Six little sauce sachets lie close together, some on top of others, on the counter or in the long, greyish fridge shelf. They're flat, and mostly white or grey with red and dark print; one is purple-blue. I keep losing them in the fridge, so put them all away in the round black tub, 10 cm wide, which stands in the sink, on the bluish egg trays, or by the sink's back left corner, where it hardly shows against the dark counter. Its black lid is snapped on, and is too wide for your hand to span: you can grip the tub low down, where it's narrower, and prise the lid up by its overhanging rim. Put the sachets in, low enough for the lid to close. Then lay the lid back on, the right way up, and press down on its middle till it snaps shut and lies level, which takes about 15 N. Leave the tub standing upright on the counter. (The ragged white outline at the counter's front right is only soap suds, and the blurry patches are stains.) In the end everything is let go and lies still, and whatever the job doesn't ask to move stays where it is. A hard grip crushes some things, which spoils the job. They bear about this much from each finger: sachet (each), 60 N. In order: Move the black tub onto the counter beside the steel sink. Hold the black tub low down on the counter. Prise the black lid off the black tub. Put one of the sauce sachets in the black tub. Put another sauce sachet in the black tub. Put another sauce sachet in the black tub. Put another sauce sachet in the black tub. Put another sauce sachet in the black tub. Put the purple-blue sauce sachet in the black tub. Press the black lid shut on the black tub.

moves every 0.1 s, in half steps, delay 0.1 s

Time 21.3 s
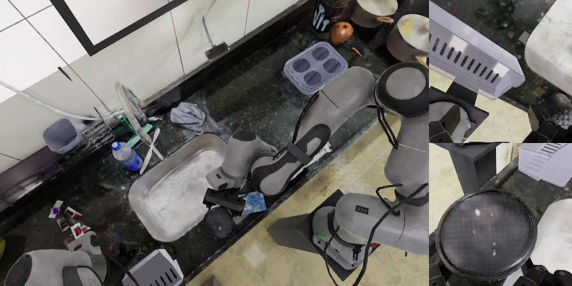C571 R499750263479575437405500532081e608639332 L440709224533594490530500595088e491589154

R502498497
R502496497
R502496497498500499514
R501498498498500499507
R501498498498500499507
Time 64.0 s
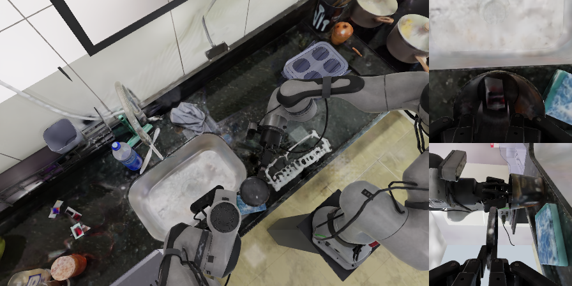C571 R535727296469504405501600504010e644652325 L500747260499600500581501559036e484592187

L503512510
L503508505
L504504501
L503500500
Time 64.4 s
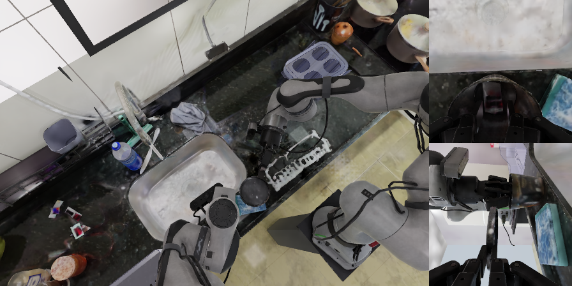C571 R535727296469504405501600504010e644652325 L500748261500600499581500559035e483593190

L503496500
L501496498
L500450497
L498404499
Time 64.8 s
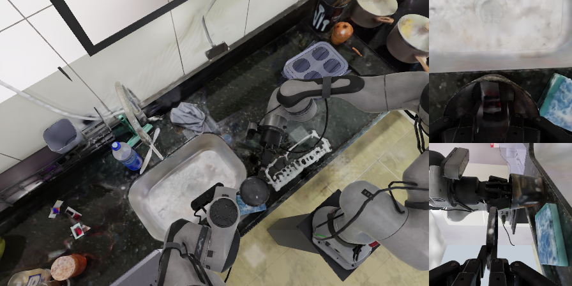C571 R535727296469504405501600504010e644652325 L501748262501600500581500559035e483593189

L484374495
L470358489
L442392480
L422432473502504501500
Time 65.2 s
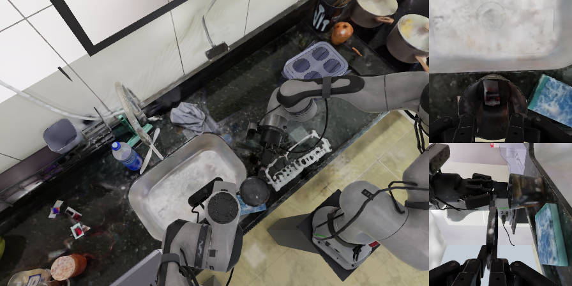C571 R535727296469504405501600504010e644652325 L499735264500600500581500559035e485590178

L411470467
L406496464498502499505
L406506464498504499505
L407508469
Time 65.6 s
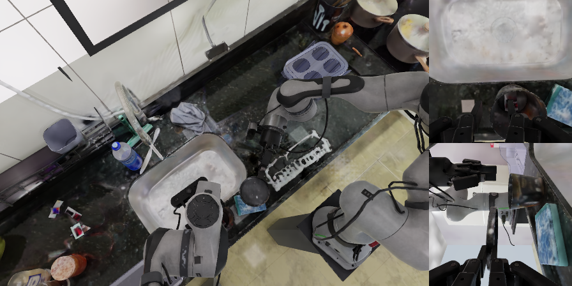C571 R535727296469504405501600504010e644652325 L486729263498600501581500559039e485589170

L433504475
L431504478
L427504480503506502500
L414506480503506502500
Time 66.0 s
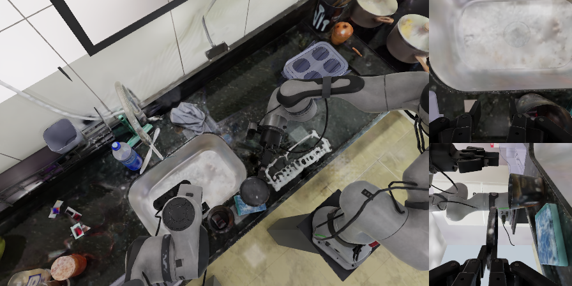C571 R535727296469504405501600504010e644652325 L474731261499600501581500559041e484589170

L431506481504506501500
L428508481503506500500
L425510481503506500500
L414514483502506501500
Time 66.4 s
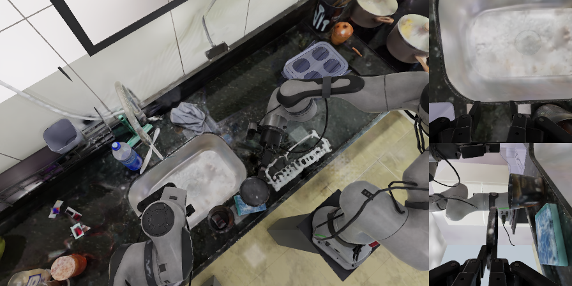C571 R535727296469504405501600504010e644652325 L462731260498600503581500558041e482589170

L433512485
L431516484502506501505
L428516488503506500505
L416516487503506500500
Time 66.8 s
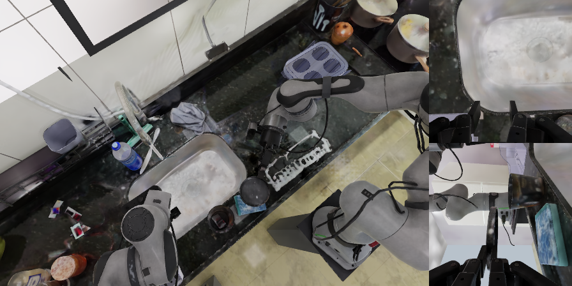C571 R535727296469504405501600503010e644652325 L451732258497600504582501558044e479589172

L432514489
L428514491
L425514494500506500500
L413514494502506501500
